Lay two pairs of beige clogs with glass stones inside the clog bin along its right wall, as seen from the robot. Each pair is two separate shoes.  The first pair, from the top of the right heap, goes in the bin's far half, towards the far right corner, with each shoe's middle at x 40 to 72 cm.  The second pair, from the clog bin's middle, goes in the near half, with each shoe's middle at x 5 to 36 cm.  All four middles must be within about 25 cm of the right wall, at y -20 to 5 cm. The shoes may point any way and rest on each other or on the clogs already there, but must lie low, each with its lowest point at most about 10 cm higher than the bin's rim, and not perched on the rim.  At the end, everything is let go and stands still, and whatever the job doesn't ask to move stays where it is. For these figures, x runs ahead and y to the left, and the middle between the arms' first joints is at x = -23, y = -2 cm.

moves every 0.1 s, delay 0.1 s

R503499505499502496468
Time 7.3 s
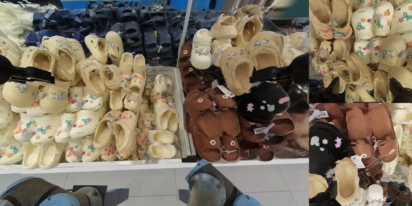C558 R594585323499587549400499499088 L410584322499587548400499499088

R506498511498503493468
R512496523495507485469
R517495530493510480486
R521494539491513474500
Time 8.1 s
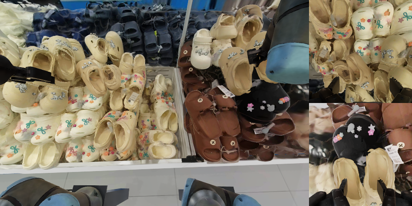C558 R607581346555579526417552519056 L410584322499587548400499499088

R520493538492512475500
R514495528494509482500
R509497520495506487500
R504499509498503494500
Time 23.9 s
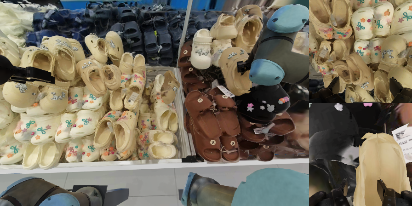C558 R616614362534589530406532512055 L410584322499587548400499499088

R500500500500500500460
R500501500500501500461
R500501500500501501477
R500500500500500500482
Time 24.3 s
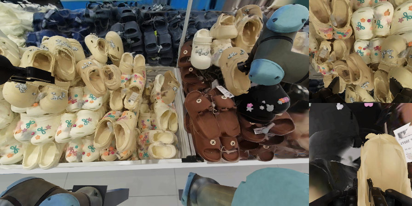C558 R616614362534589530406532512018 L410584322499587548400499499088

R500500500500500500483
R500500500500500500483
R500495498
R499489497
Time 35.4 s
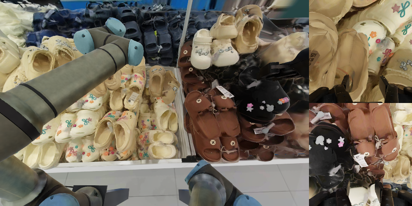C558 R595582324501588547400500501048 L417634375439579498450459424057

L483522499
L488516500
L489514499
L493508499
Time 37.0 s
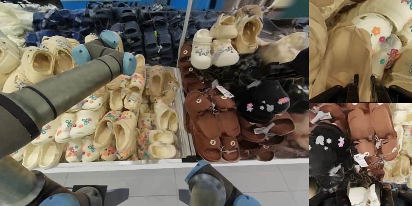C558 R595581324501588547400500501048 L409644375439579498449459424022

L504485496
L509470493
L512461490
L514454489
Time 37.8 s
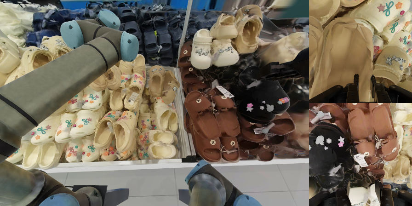C558 R595581324501588547400500501048 L415622369439579498449459425022

L502493499
hold
hold
L508499497501502499490
L516499493500504497490
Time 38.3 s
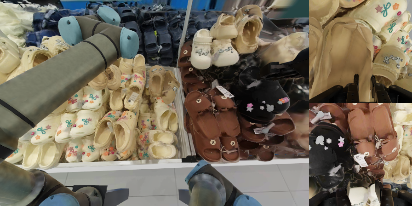C558 R595581324501588547400500501048 L416620368439579498449459425022

L533500486500507494490
L544500482499509492490
L557499478499512491490
L562499476499513490490
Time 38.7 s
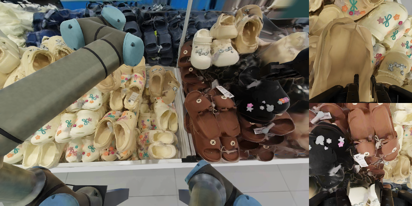C558 R595581324501588547400500501048 L429620363445584503439463430022

L566499474499513489490
L566499474499513489490
L565501473498513489490
L564503472499514490490
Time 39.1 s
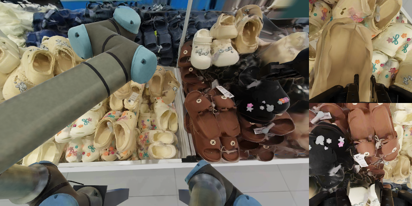C558 R595581324501588547400500501048 L453620354458590510424471442022

L562509469499513490490
L561514467499512491490
L556522464499510492490
L553527463499509493490
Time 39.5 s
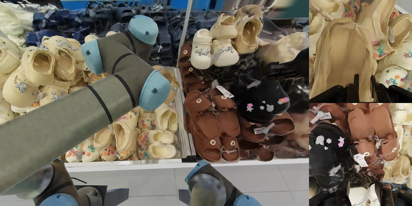C558 R595581324501588547400500501048 L476623343472595514413481456021

L548533462500508495490
L545537461500508496490
L543540461500507496490
L542540461500507496490
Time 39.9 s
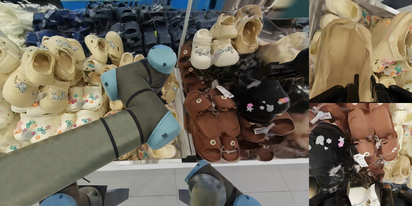C558 R595581324501588547400500501048 L493636328480597516407486465021

L540545466500506496490
L537550469500505497490
L531558479499504497490
L527562485499503498490
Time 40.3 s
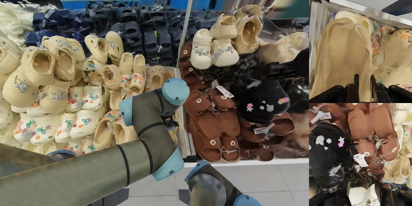C558 R595581324501588547400500501048 L510655315486598518404492473021

L521567493
L518568495499501499490
L514567498
L512565498
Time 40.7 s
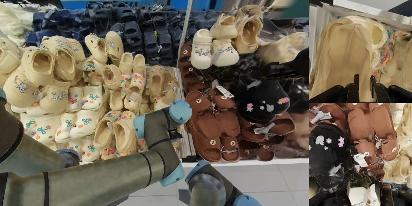C558 R595581324501588547400500501048 L517680313489598517403493475021

L509553498
L506543498
L504528499
L502522499
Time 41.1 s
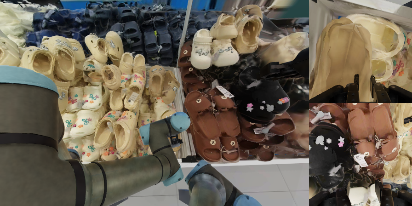C558 R595581324501588547400500501048 L520697313489598517403493475021

L502516499
L501516499
L501510499
L500504499
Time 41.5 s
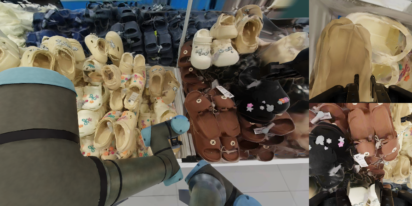C558 R595581324501588547400500501048 L520701313488598517403493475021

hold
hold
L500500499500501500524
L500499499500501500524
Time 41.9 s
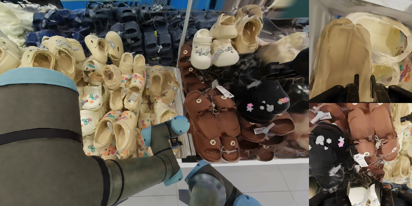C558 R595581324501588547400500501048 L520702313488598517403493475021

L500499500500500500524
L499499500500500500516
hold
hold
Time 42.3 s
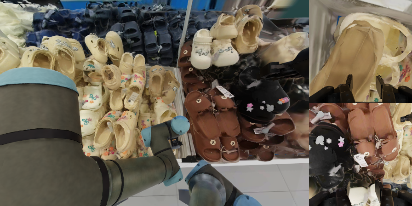C558 R595581324501588547400500501048 L520702313488598517403493475045

hold
hold
L501491499
L502482497
L504461495
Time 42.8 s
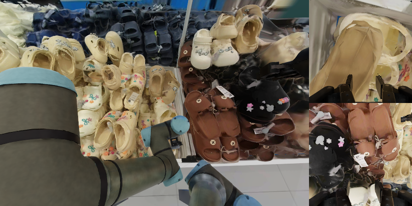C558 R595581324501588547400500501048 L520699312488598517403493476045

L504447493
L499433497499499498500
L493429501
L483428510498498497500
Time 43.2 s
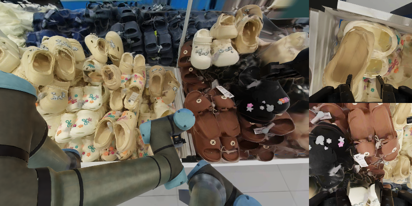C558 R595581324501588547400500501048 L520677311490598516403494475045

L478430515498498497500
L471437525497498496516
L468441531497499496516
L463451541496499495516
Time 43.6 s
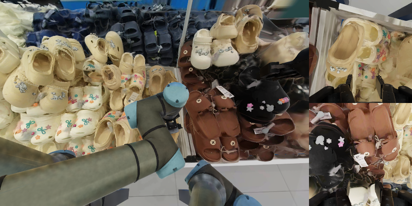C558 R595581324501588547400500501048 L510653319493599512404497473056

L461457545496499495500
L459464550496499495500
L458466551497500495500
L458468553497500494500
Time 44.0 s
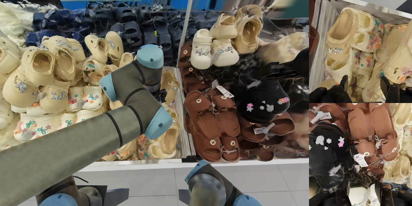C558 R595581324501588547400500501048 L497640335499600508404501472061

L458469553496500494500
L458469553496499495500
L457470552496500495500
L454475552496499494500
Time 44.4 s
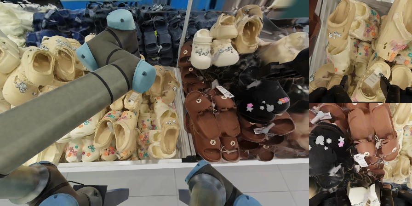C558 R595581324501588547400500501048 L481628354506600503404507472061

L451481552496499494500
L447491550496499494500
L445498548497499494500
L442505546497499493500
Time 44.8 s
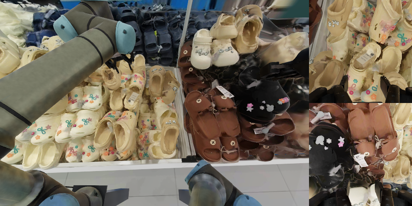C558 R595581324501588547400500501048 L460621375515599498406514470061

L441508545497498493500
L444509541497498493500
L449509539498498494500
L462507529498499496500
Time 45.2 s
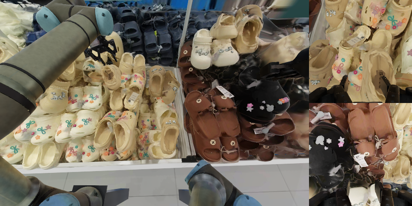C558 R595581324501588547400500501048 L440624391524597496408521467061

L473506521499500497500
L488503509
L495502504
hold
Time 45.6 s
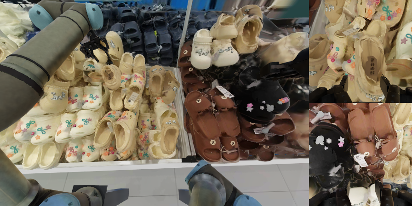C558 R595581324501588547400500501048 L433625396526596495409523467061

hold
L502508500
L504515499
L508530498
L511539498
